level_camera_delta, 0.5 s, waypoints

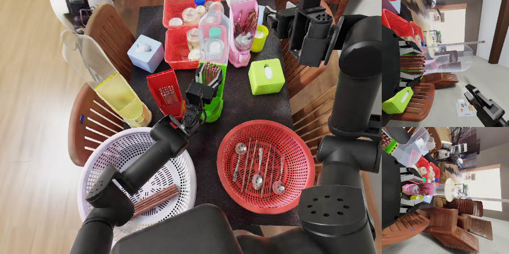R 198 470 503, -14 42 90, 99 0 15, 53. L 11 650 443, 38 -8 92, 92 5 -38, 54. Camera 937, -9 94 33, 100 10 0

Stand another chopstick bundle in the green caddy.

R500500500500500500499 L500552491498499501460
